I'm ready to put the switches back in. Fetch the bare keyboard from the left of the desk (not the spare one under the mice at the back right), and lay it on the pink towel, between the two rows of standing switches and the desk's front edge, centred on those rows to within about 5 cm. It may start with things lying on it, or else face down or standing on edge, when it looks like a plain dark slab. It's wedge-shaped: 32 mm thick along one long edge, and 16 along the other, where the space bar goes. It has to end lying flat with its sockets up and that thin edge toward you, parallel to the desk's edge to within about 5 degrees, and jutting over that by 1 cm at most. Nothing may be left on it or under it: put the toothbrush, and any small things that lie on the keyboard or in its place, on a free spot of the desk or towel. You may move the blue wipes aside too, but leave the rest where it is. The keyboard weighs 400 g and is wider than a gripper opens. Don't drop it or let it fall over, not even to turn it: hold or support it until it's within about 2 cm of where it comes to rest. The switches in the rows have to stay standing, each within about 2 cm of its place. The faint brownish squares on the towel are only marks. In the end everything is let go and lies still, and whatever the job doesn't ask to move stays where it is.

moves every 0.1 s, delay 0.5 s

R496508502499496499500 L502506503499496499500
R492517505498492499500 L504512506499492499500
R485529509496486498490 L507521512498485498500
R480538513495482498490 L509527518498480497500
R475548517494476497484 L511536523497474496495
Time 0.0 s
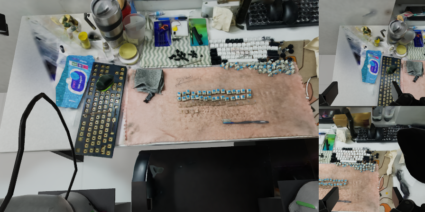C570 R626593327498589546600499506088e617546177 L420592321499588548600499504088e443546172

R472555519493473497492 L512542527496470495495
R470562521492470496484 L514550531495465494493
R469566522491468495491 L515555534495462494500
R468569519490466494485 L518562536495458492494
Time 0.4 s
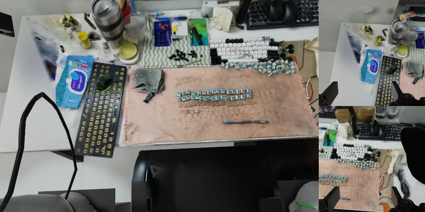C570 R623599328496590543599497515078e619543180 L422597322495589546599498514088e445544174

R468571516490466493492 L521567537495455491500
R469572509491466493488 L525569537495453490500
R470571504492466492494 L528570537496452489500
R471568494493466492493 L531572536498452487500
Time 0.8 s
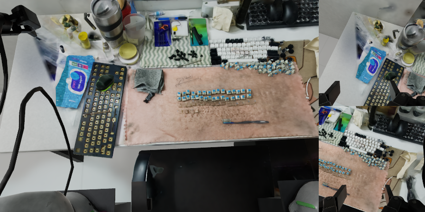C570 R614616332488594533591497542060e626534193 L426610328485591539589495545080e453536186

R471567487494467491500 L532574534499452487500
R472565477495468491500 L532575530500452487495
R472564470496469492500 L531572527500456487495
R482544477498478495500 L528553524502467488500
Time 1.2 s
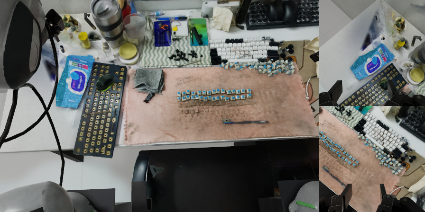C570 R604638333485597519571497571045e630524214 L432630334474593525558494581077e460527207

R483542474498479495500 L527545521502472488500
R489526484500486497500 L524531519503478490500
R485532476500483496500 L526533517503476490500
R488523483500487497500 L524529514503480490500
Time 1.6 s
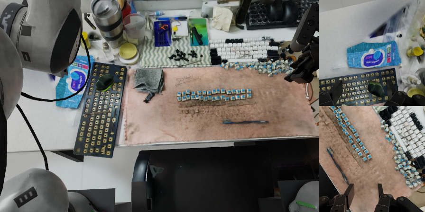C570 R595658327490599507544498590043e626519233 L439652338472595511513493599072e457522233

R484532476500484496500 L524536510502477490500
R481540472499481495500 L523542507500475490500
R479546471499482495500 L522544505500475492500
R478549473499485495500 L522543504499477493500e490523545
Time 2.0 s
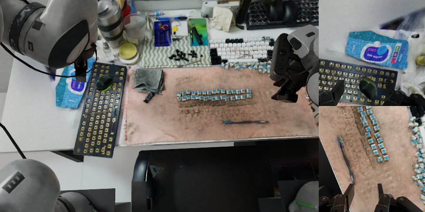C570 R590670319494600502526499597043e620519244 L444665342476597507485489598072e439522253

R482544482500490497500 L518536505500481495500e513516536
R485539490500494498500 L515527507501484497500
R491526498500496499500 L512514508502489499500
R495515504 L509503509502494500500
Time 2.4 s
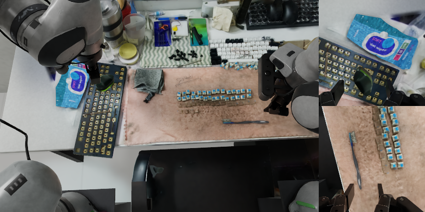C570 R585679311497600500511500599043e613520251 L449674342483598505464489593072e427525264

R498506508 L505498510502497500500
R499500508 L501497509502497500500
R499498507 L500497508
R499498505 L501497506
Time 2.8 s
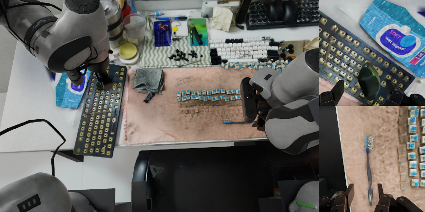C570 R580691305500600499503501600043e601523261 L453685341487599500449494586072e427530273

R499498504 L503498505
R500499502 L503498503
L502498501
hold
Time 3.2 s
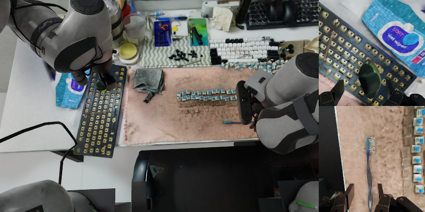C570 R579692306501600499502501600043e598525265 L453685342487599500447493585072e430530274

hold
L498499499
hold
hold
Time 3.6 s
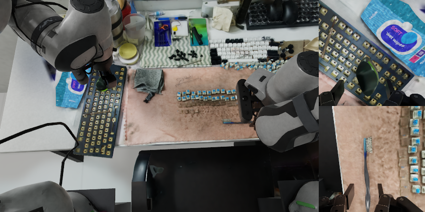C570 R579692307500600499502501600043e598525265 L454685343487599501446492584072e431530275

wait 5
R500502499
R500505499500499499500
R500507499500498499500
R501510499500497499500
R500512499500497499500
R500513499500497499500
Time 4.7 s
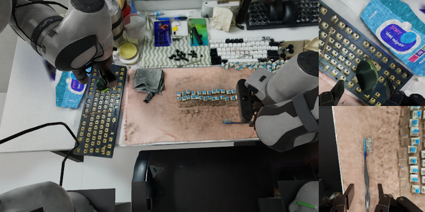C570 R579692307500600500502500600043e598525265 L454685343487599501446492584072e431530274

R501514500
R500514501
R500513502
R499513503
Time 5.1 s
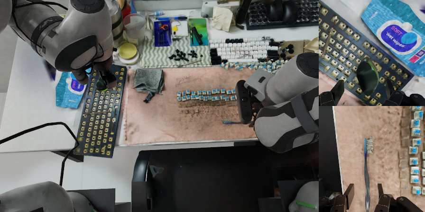C570 R579693306500600500500500600043e597526266 L454685343487599501446492584072e431530274

R499514503
R498513503
R498513502
R498512502
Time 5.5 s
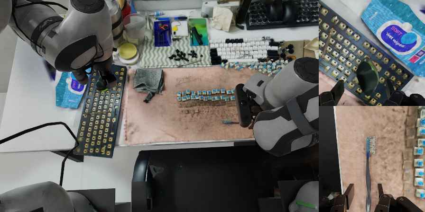C570 R580696306501600500498500600043e596528270 L454685343487599501446492584072e431530274

R498511502
R499512502
R499512502
R499512502
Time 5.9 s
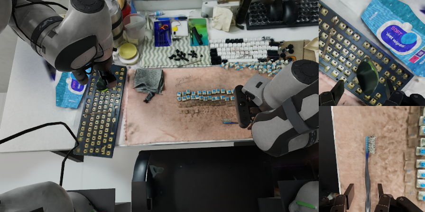C570 R580699306501600500499500600043e594530273 L454685343487599501446492584072e431530274

R498512502
R498513502
R498513502
R500500500
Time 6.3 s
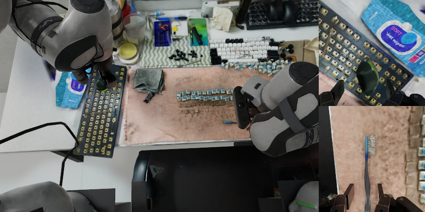C570 R580700306501600500499500600043e593531275 L454685343487599501446492584072e431530274

hold
hold
hold
R500499500
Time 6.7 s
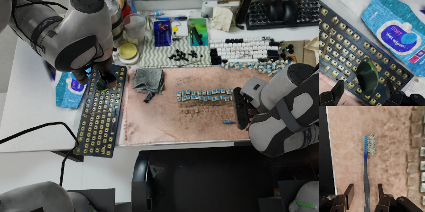C570 R580702306501600500499500600043e593532277 L454685343487599501446492584072e431530274

R500498500
R500498500500500500460
R500498500500500500460
R500500500
R500500500500500500510
R500499500500500500519
R500500500500500500526
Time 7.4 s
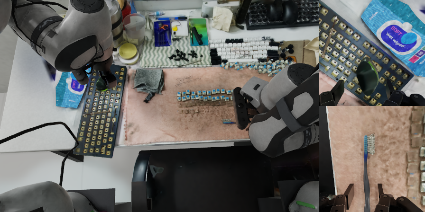C570 R580702306501600500499500600035e593532277 L454685343487599501446492584072e431530274

R500500500500500500517
R500500500500500500508
hold
hold
